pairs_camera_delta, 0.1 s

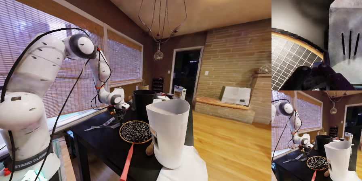R -149 315 820, -1 98 22, -42 -20 88, 54. Camera 510, 1 -98 -21

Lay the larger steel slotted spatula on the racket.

position x=-2 y=-44 z=-11 rotation rx=-0.2 ry=-0.1 rz=+0.0 grip=-40
